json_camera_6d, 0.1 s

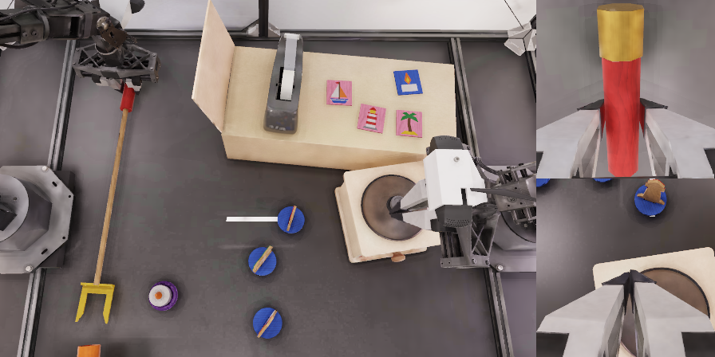R 188 47 558, -58 24 78, -1 -96 29, 0. L -283 -184 843, -3 34 94, 100 7 1, 22. Camera 795, 1 -30 -95
{"right": {"position": [0.188, 0.047, 0.558], "rotation": [-0.814, -0.161, -0.558, -0.010, -0.957, 0.290], "gripper": 0.000}, "left": {"position": [-0.283, -0.184, 0.843], "rotation": [0.060, -0.940, 0.337, 0.998, 0.066, 0.007], "gripper": 0.022}}

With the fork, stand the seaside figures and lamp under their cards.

{"right": {"position": [0.188, 0.047, 0.558], "rotation": [-0.815, -0.159, -0.557, -0.011, -0.957, 0.290], "gripper": 0.000}, "left": {"position": [-0.274, -0.188, 0.816], "rotation": [-0.034, -0.944, 0.328, 0.999, -0.026, 0.028], "gripper": 0.000}}
